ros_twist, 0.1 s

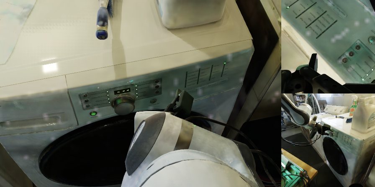R 415 -279 -4, 56 -64 -53, 13 70 -70, 87. Camera 146 2 748, 38 -29 -88, -60 -80 0

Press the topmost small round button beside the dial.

twist: {linear: {x: 0.005, y: 0.002, z: 0.001}, angular: {x: 0.00, y: 0.00, z: 0.00}}
gripper: {position: 0.088}
